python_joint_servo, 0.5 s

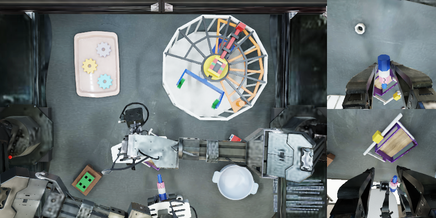R joints -3 36 -32 16 87 77, -48 51 131, -27 -3 -96, 18 -98 -2, 37. L joints -22 35 -25 0 80 58, -186 -5 101, 0 1 -100, -17 99 1, 22. Camera 113 0 897, -3 -1 -100, 0 -100 1
right.servo_j([-0.049, 0.636, -0.556, 0.280, 1.511, 1.336])
right.gripper.move(0.037)
left.servo_j([-0.386, 0.605, -0.428, -0.007, 1.397, 1.004])
left.gripper.move(0.022)

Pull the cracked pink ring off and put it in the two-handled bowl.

right.servo_j([0.063, 0.491, -0.330, 0.287, 1.385, 1.417])
right.gripper.move(0.038)
left.gripper.move(0.000)
